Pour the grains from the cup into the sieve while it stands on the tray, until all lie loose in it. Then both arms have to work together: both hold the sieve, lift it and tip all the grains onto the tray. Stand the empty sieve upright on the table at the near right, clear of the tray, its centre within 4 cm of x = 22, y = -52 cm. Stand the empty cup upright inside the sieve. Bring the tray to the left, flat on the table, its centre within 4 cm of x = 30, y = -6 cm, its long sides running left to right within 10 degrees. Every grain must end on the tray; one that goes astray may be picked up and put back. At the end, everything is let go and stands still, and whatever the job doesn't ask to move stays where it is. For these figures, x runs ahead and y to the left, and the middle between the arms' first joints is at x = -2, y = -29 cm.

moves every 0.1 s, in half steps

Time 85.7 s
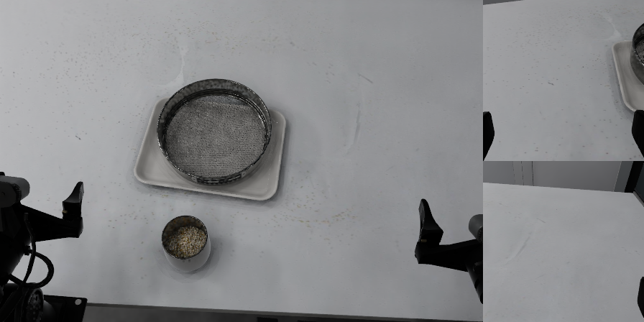C559 R574642315502536593600493501104 L427648324504542591599508492105

R472502506492486503500
R445506510486470503500
R421504516482460503500
R409496519486456505500
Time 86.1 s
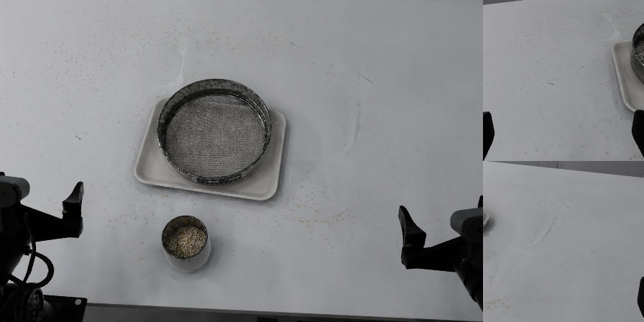C559 R565646316487546588598495517104 L427648324504542591599508492105

R435490515494470504500
R435490515496472506500
R427496515496470504500
R433494513498472504500
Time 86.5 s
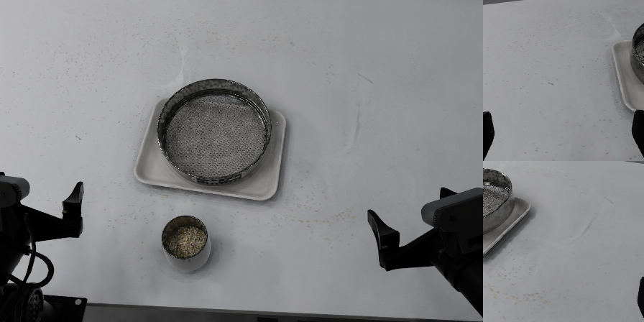C559 R554647317471551581594499534104 L427648324504542591599508492105

R427494511500472506500
R421498510501470508500
R424500508500472506500
R422500504500472506500
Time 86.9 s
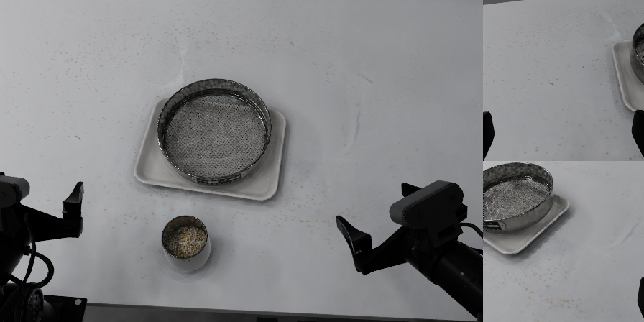C559 R543649317457552574587501549104 L427648324504542591599508492105

R416502500500472506500
R410504499500470506500
R408504497502470506500
R407506493502472506500
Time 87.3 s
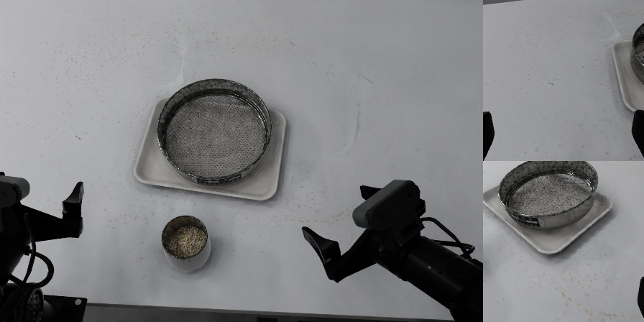C559 R529652315445554564578504563104 L427648324504542591599508492105

R403506489502472506500
R429500495502480506500
R431502495504484506500
R425508490504482504500
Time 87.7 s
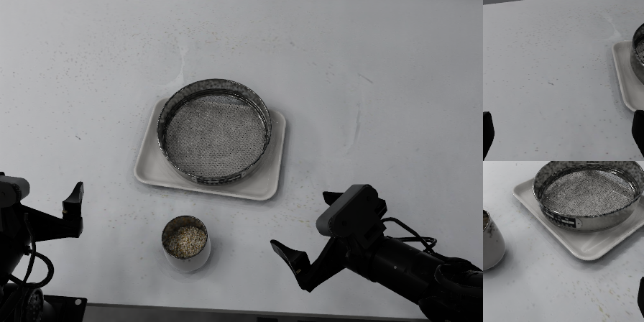C559 R518656313438555556569505572104 L427648324504542591599508492105

R413512484506478504500
R435504493506486504500
R433506491506486506500
R427510485508486505500
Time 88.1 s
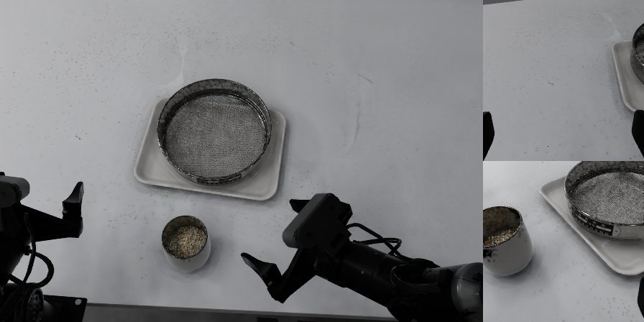C559 R507659310433554550562505578104 L427648324504542591599508492105

R418514482508484505500
R435506487508488505500
R445504490508492505500
R451506492508494503500
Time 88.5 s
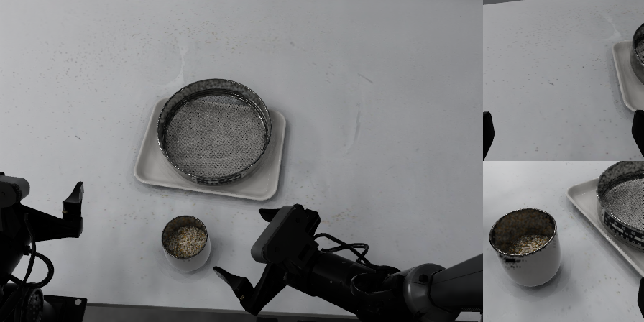C559 R497662307429552547557504582104 L427648324504542591599508492105

R455506491508494503500
R459504493506494504500
R466500495506494506500
R472500496506496506500
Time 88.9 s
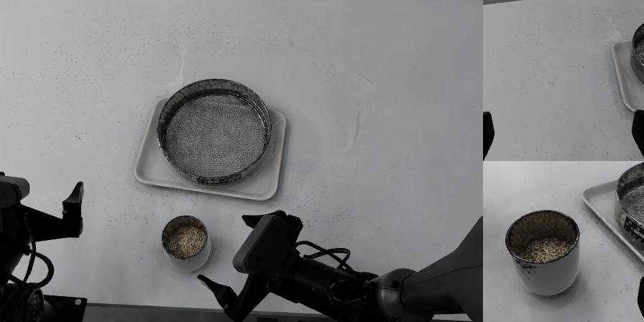C559 R491664305427551546554502584104 L427648324504542591599508492105

R476498496506496504500
R476498496506496504500
R476498496504496504500
R476498496504496504500
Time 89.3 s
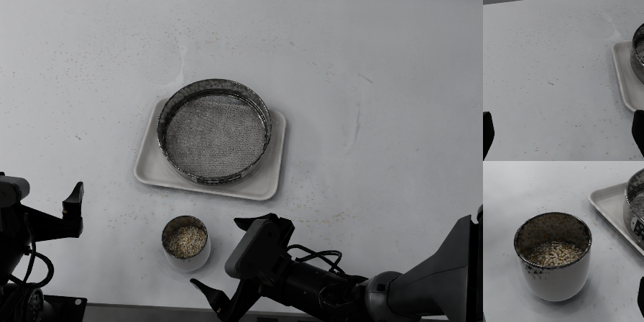C559 R488665304426550545553502585104 L427648324504542591599508492105

R482496499504498504500
R488496501
R492494503
R492494503
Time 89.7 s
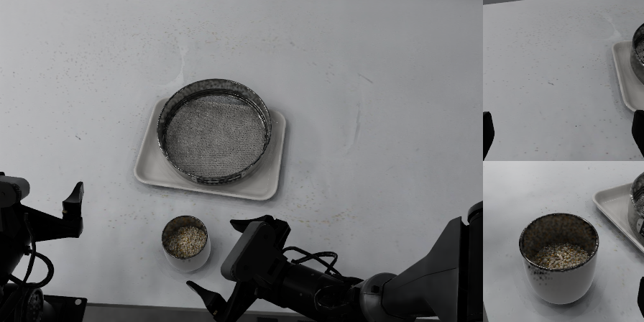C559 R487665304426550545552502585104 L427648324504542591599508492105

R492494501
R492494501
R494494502
R496496502
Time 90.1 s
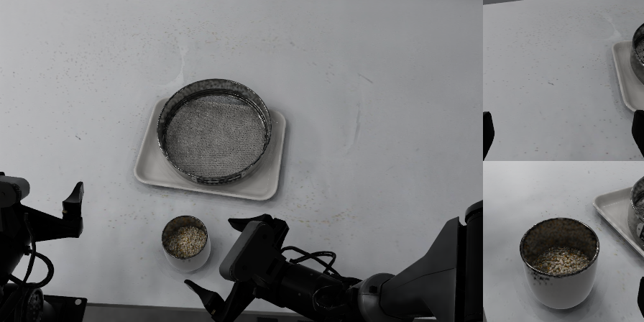C559 R487664304425548545552501585104 L427648324504542591599508492105

hold
hold
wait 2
R483514509
R467526518
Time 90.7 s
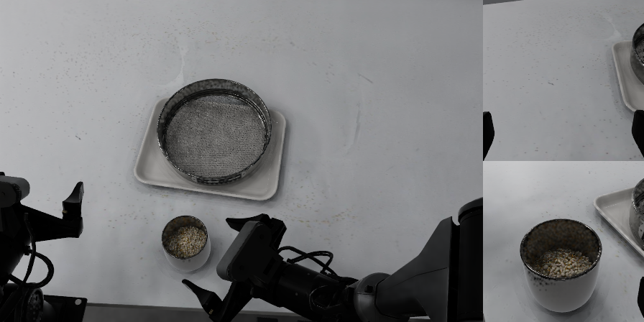C559 R485666305425548545552501585104 L427648324504542591599508492105

R460530525
R473520518
R479516516
R481514515
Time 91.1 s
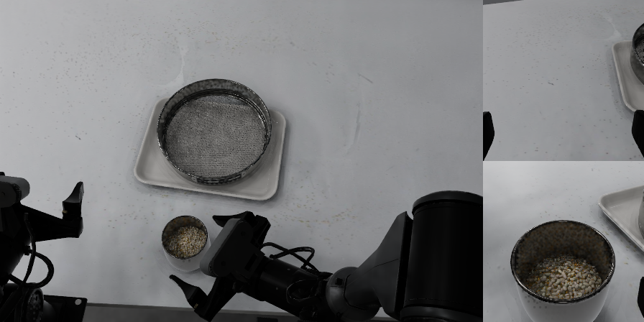C559 R480670308425548545552500586104 L427648324504542591599508492105

R481516515
R483514513
R487512511
R489510511
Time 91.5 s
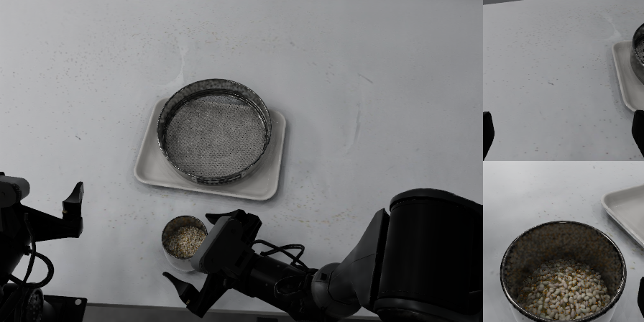C559 R477672309425548545552499586104 L427648324504542591599508492105

R489508511
R489508511
R491506509
R494504504498500502494
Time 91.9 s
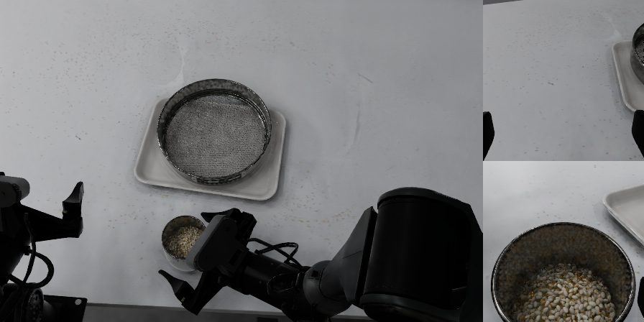C559 R475674311425548545552499586103 L427648324504542591599508492105

R498502504498500502494
R500500504498502502488
R500498504498502502488
R500498502498502502488
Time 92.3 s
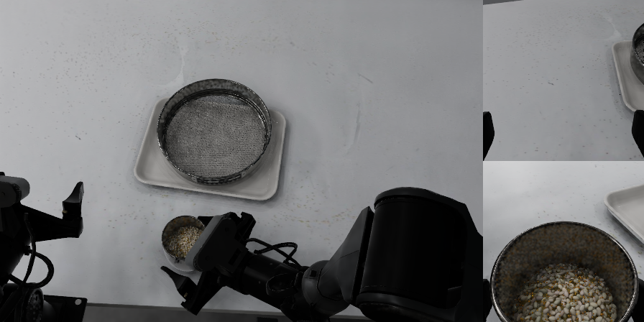C559 R475674311425548545551500586088 L427648324504542591599508492105

R500498502498500500488
R500498502498502500488
R502500502500500500488
R500500500500500500488
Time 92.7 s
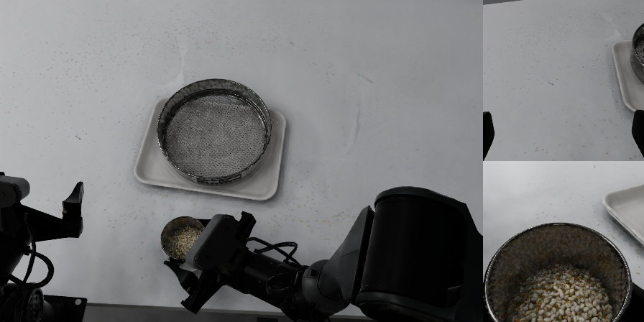C559 R475674311425548546552500585075 L427648324504542591599508492105

R500500500500500500488
R500500500500500500494
R500500500500500500494
R502500500500500500494
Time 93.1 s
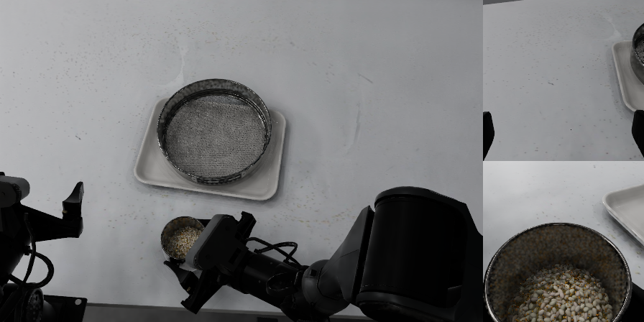C559 R475674311425548546552500585074 L427648324504542591599508492105

R500500500500500500504
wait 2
R498474506492506505500
R497446510485510509500
R492436527475518516500
R485430541472526522500
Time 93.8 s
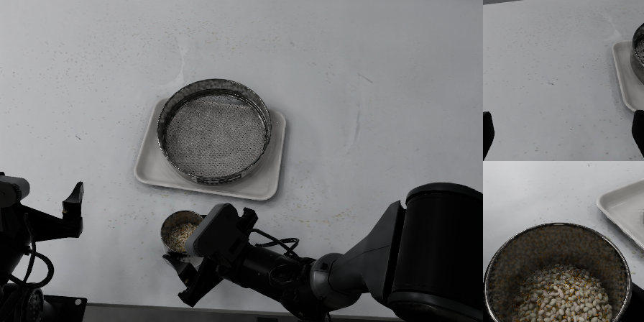C559 R475669312426551545557510582074 L427648324504542591599508492105

R478440556468530526500
R477448562468532526500
R477456566468532526500
R477458566468532526500
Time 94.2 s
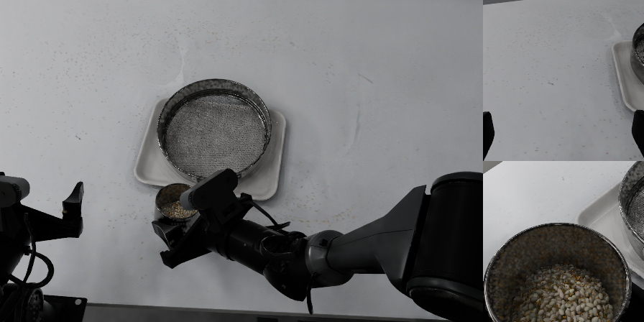C559 R472664322429552548568531567074 L427648324504542591599508492105

R477460566468532528500
R477464566468532528500
R477468566468532528500
R479474566468532526500
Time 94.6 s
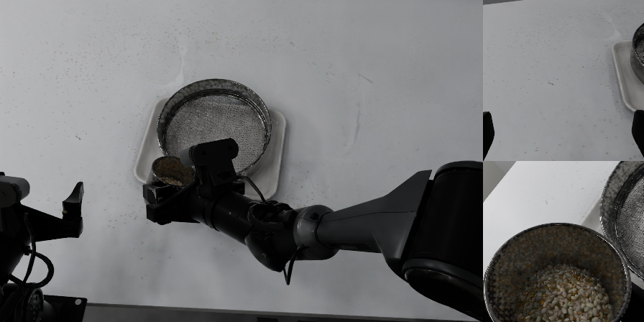C559 R468661332431552551573551546074 L427648324504542591599508492105

R481476564468530526500
R481478562468530528500
R480478558468530530500
R480478556468530530500
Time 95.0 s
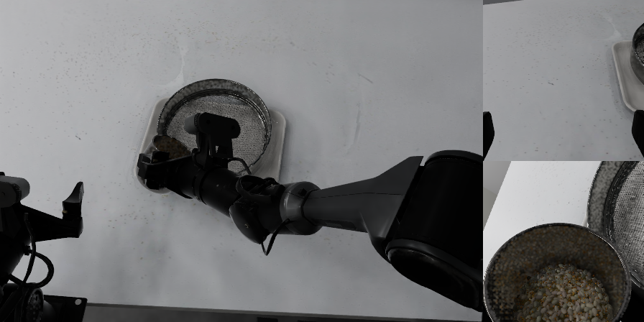C559 R466660341434553553571567522074 L427648324504542591599508492105

R484478553470530530500
R486476551470530530500
R489478547470530532500
R491478545470530532500
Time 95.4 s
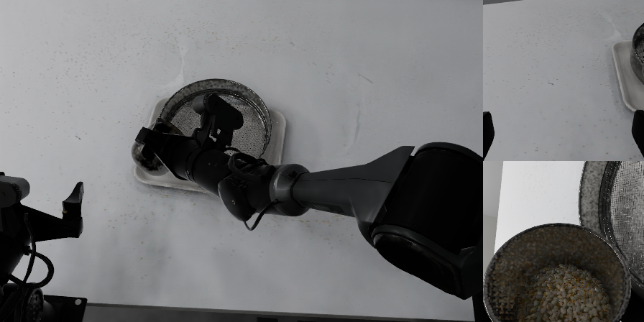C559 R464659348435553555562578497074 L427648324504542591599508492105

R495480542472530532500
R497482540474528532500
R499482538476528532500
R499480536476528532500
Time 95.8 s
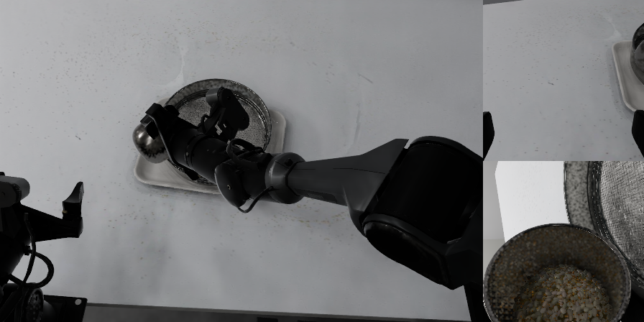C559 R464659354437552557547584475074 L427648324504542591599508492105

R501480534478528532500
R501480534478528532500
R500480532480528532500
R500480530480528532500
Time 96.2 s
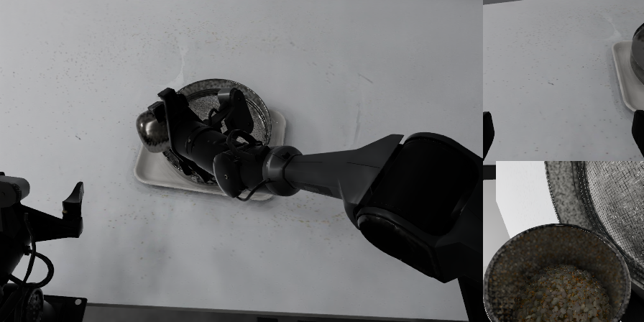C559 R465659359439551560529585457074 L427648324504542591599508492105

R502480528482528531500
R502478528482528531500
R504478528484528533500
R504476528484528533500
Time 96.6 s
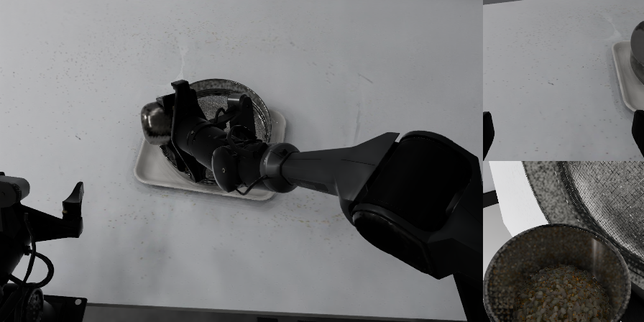C559 R466660362441550564509582444074 L427648324504542591599508492105

R504474530487530535500
R504472530489530535500
R504468532491530535500
R504466532493530535500
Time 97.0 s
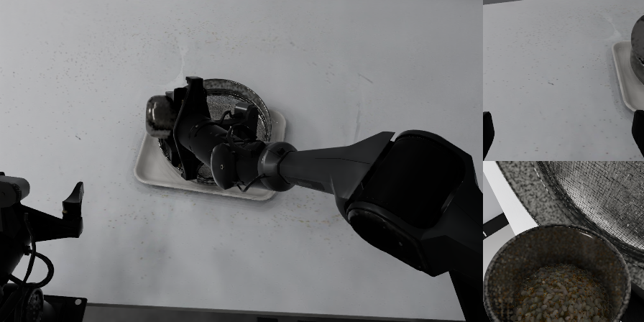C559 R468660365444548568488576436074 L427648324504542591599508492105

R506466532495532536500
R508466529495532536500
R510466527495532536500
R508466525495530536500
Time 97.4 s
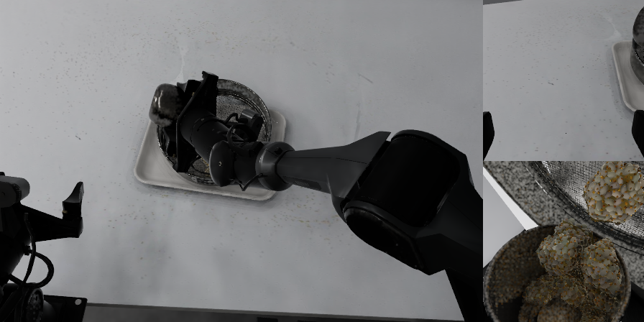C559 R470658369449543574464568436074 L427648324504542591599508492105

R508466523497528536500
R505466520498526532500
R503468516500520526500
R503468516500520528500
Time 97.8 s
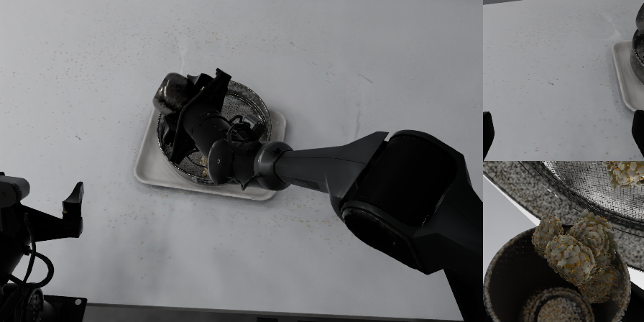C559 R472656372454539580446559440074 L427648324504542591599508492105

R505468516500524532500
R503470512502518524500
R498476506503510514500
R496482502502504506500
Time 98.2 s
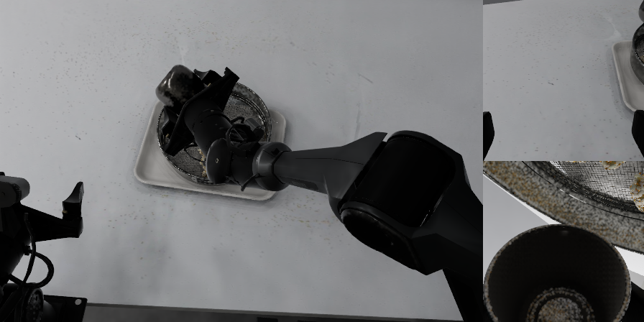C559 R474654374458535583435552445074 L427648324504542591599508492105

R494484500
R492484501
R492484501
R494486500
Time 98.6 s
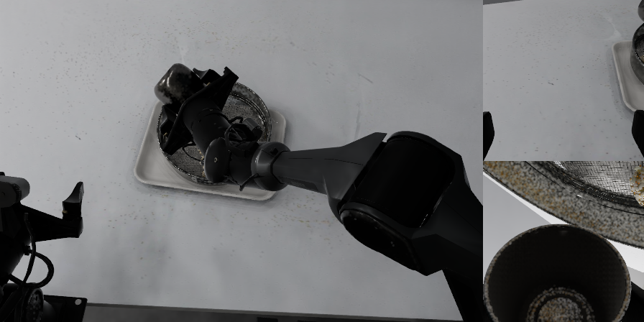C559 R473653374458534584433551445074 L427648324504542591599508492105

R496490500
R498492500
R500494500
hold
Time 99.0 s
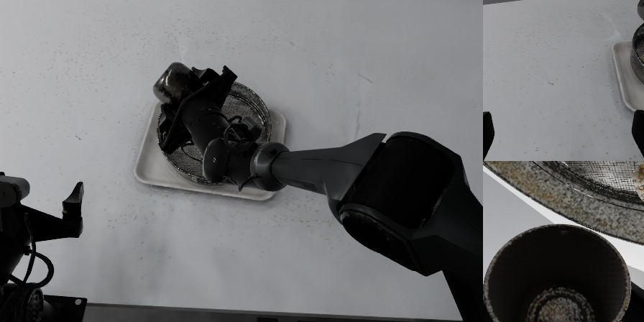C559 R473652374458534584434551446074 L427648324504542591599508492105

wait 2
R518496503507494485500
R537494507514490471500
R555494510517486459500
R565498513519486454500
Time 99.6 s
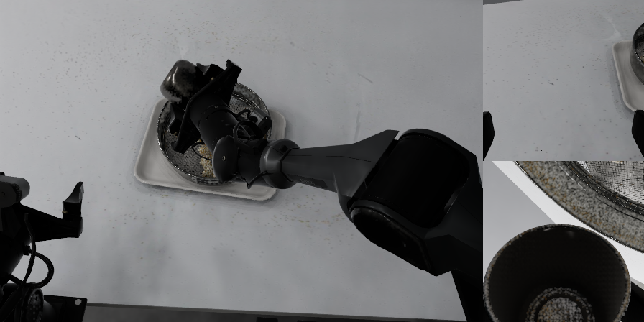C559 R477651375457534584444563446074 L427648324504542591599508492105

R567500511519486452500
R565500509519486452500
R563500507518486451500
R563500507518486451500
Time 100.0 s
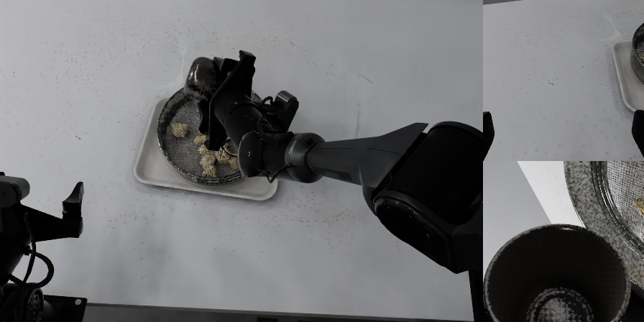C559 R487650376459536584466580450074 L427648324504542591599508492105

R565500509518486451500
R567500507518486451500
R567500507516486451500
R565500507516486451500
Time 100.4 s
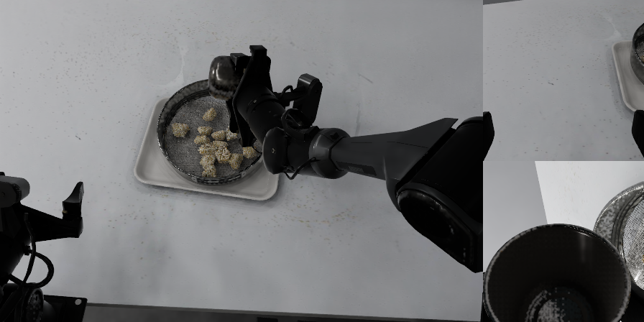C559 R496649377462538584492590456074 L427648324504542591599508492105

R563502505516486451500
R563504505516486451500
R562506503516486451500
R562506503516486451500
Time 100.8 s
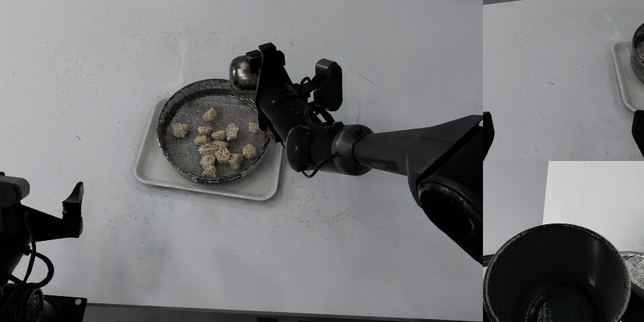C559 R505649378464540585519592465074 L427648324504542591599508492105

R562508503516484451500
R560510502514484451500
R558514502514486451500
R558516500514486449500
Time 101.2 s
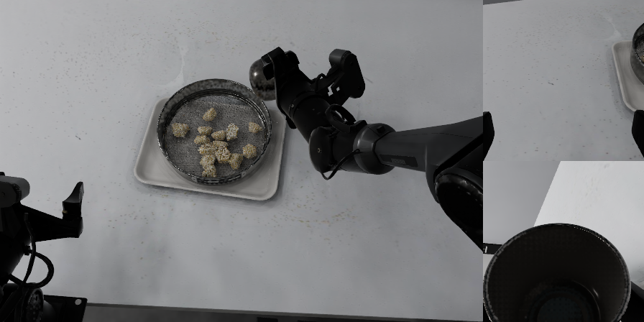C559 R514650379467541585544586475074 L427648324504542591599508492105

R556518500514486449500
R556520500512486449500
R554522498512484451500
R554524498510484451500
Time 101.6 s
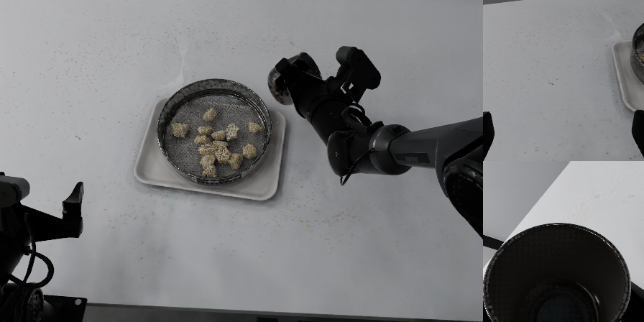C559 R522653379471543585567573486074 L427648324504542591599508492105

R552524498510484451500
R552526496510484451500
R552532496510484449500
R552536496510484449500
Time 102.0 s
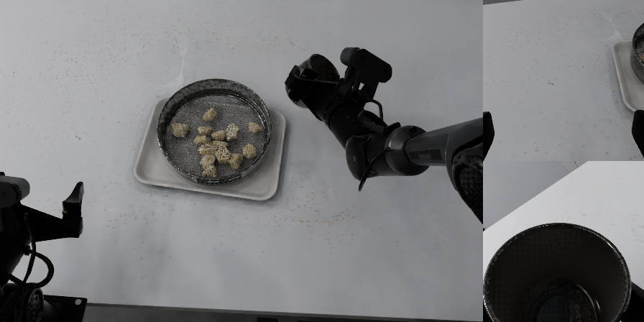C559 R529655379474544586584554498074 L427648324504542591599508492105

R552542496508484449500
R552546494506484449500
R550550492506484449500
R548552492506482449500
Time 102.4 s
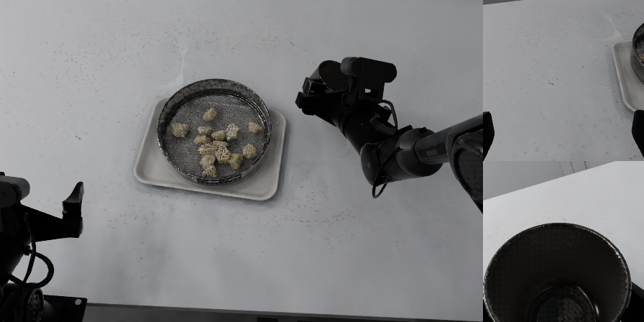C559 R536659379477545586595530510074 L427648324504542591599508492105

R542556493505482454500
R534556493503484460500
R527554492502486468500
R519542491500492478500
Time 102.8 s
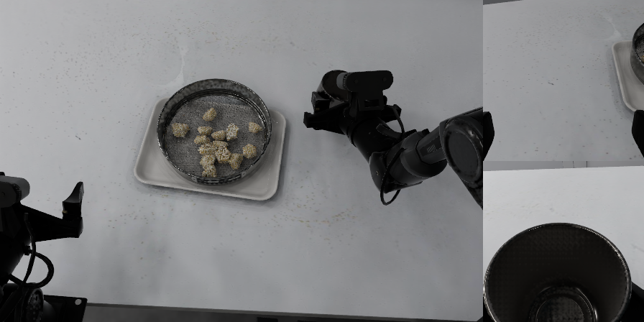C559 R541666379479546586598509519074 L427648324504542591599508492105

R515538491499494486500
R511534491497496490500
R511536491497498492500
R511536491497498492500
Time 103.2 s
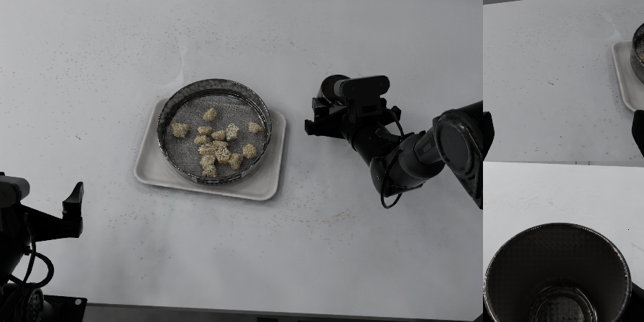C559 R541669379478546586597504522074 L427648324504542591599508492105

R511536491497498492500
R511536491495498492500
R511532491496498494500
R511526491496500496531
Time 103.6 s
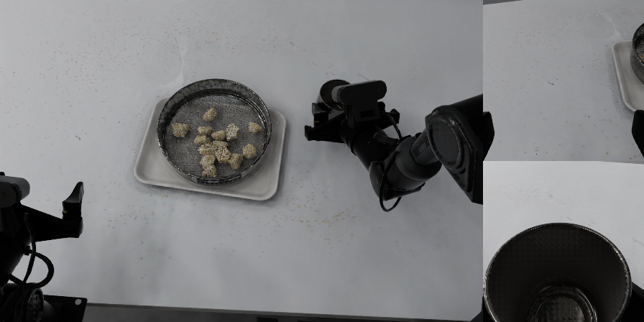C559 R541671379478546586597501524079 L427648324504542591599508492105

R509520491496500498531
R509520491494502498520
R511526489492502497500
R511526489492502497500
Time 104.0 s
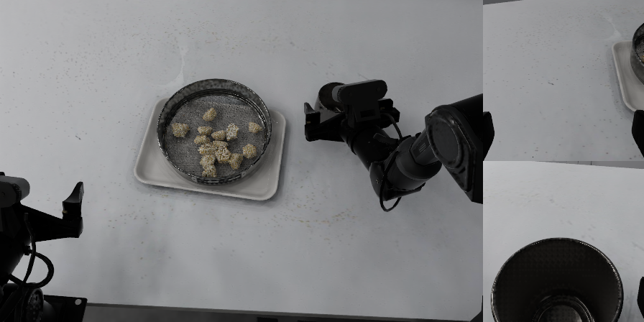C559 R541671379478545587597501524104 L427648324504542591599508492105

R511524489492502497500
R509522491494502498500
R506516494
R504510496
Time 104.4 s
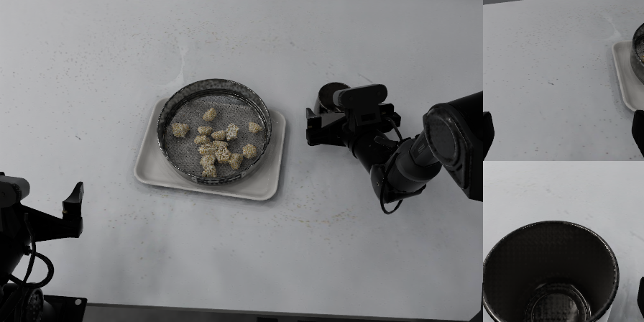C559 R543673378479547586597501524104 L427648324504542591599508492105

hold
hold
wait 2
R505478480498498498500 L507498508496504500500
R509454461 L515496517492508499500
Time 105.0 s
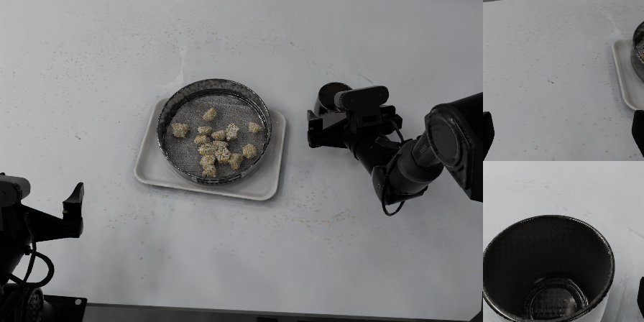C559 R544673376479549585597501523104 L428649324505544590599508491105

R509446457 L517492519492508499500
R499444456499488486500 L526482532492512499500
R493446454496480472500 L535482542492516499500
R483460461493472462500 L538482547494516498500
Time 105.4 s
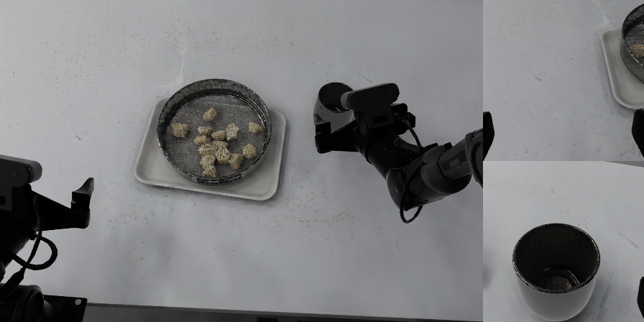C559 R544664369478552583596494529104 L431649328510552585598507484105

R476476470491470461500 L536484547496512498500
R470488476491468461500 L531488544500510498500
R465490483491466461500 L529490542502508496500
R459486489493464460500 L529492542504508496500
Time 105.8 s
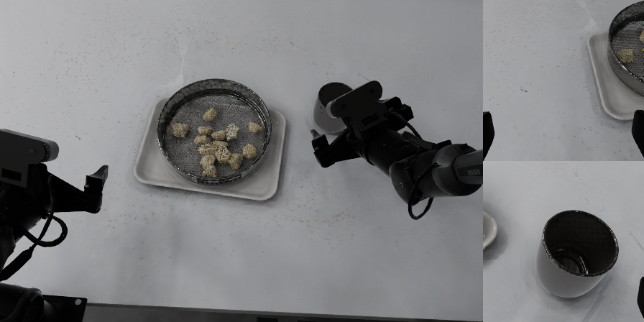C559 R542664364478563575586477545104 L436649334516554583597507477105

R457486491493464462500 L529492544504506496500
R457486491493464462494 L529494546504506496486
R457488491493466462494 L529494546506506496486
R457488491493466462488 L529494544506506496482
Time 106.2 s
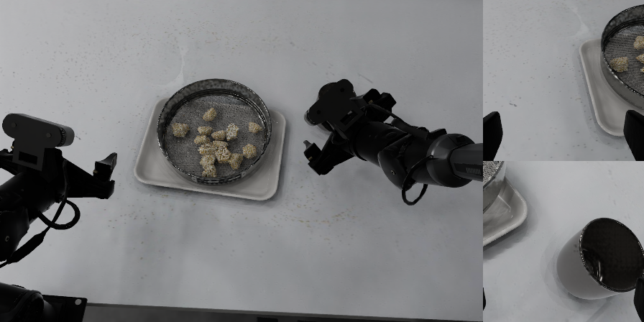C559 R537664361478572566570464562097 L440650340519554582596507474090

R457488491493466462488 L529494544506506496489
R459486491493466462488 L531494544506506498484
R461486491491466463488 L531496542504506498488
R461484489493466460488 L531496542504506498483
